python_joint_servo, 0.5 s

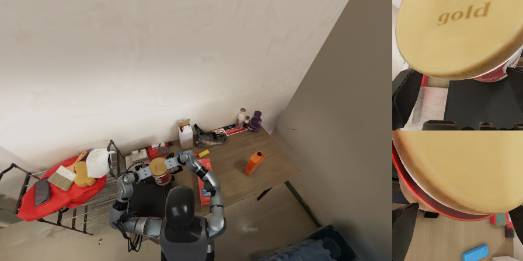R joints -104 -17 40 30 6 22 78, 326 118 235, 4 69 -72, 83 39 41, 82. L joints -24 80 30 -22 -22 46 -78, 278 218 233, 57 -51 -65, -82 -39 -41, 82. Camera -127 -39 1082, 66 0 -75, 2 -100 1
right.servo_j([-1.817, -0.298, 0.690, 0.529, 0.097, 0.386, 1.358])
right.gripper.move(0.082)
left.servo_j([-0.424, 1.393, 0.524, -0.389, -0.391, 0.800, -1.363])
left.gripper.move(0.082)

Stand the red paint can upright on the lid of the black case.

right.servo_j([-1.988, -0.023, 0.723, 0.776, 0.156, 0.284, 1.250])
left.servo_j([-0.130, 1.326, 0.908, -0.247, -0.328, 0.549, -1.549])
